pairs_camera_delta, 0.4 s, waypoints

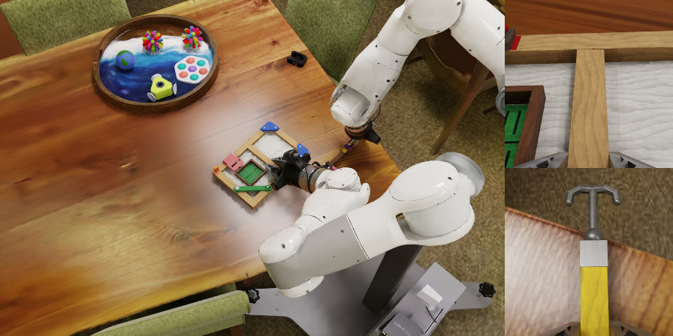R 339 -102 1442, 30 21 93, 71 60 -36, 12. L 58 -11 1370, -62 -25 74, 70 -61 37, 18. Camera 1204, 0 -51 -86

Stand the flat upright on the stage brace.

R: position x=-1 y=-3 z=-5 rotation rx=+0.4 ry=+0.2 rz=+0.4 grip=-12 | L: position x=-34 y=-76 z=-18 rotation rx=-4.6 ry=-2.2 rz=+26.7 grip=-18
